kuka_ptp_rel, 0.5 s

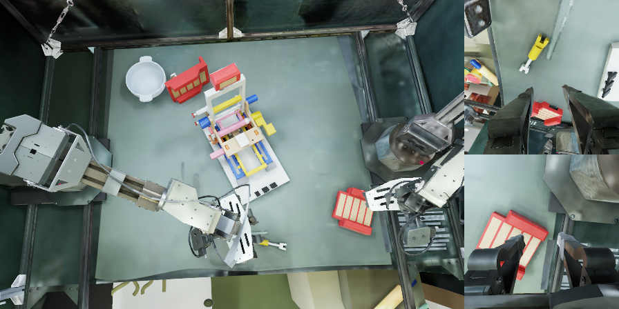R joints 50 -24 49 0 74 -46, -122 -366 103, 12 -11 -99, 13 -98 13, 39. L joints -23 23 1 6 39 137, -203 -37 92, -13 -44 -89, 95 21 -24, 34. Camera -204 20 861, 26 -1 -97, -6 -100 -1

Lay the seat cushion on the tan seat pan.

R: PTP_REL {A1 8.84, A2 -1.19, A3 2.72, A4 -6.76, A5 -2.39, A6 -7.04}
R: GRIP(39.7)
L: PTP_REL {A1 -0.80, A2 4.80, A3 -4.33, A4 0.51, A5 2.90, A6 18.09}
L: GRIP(34.2)
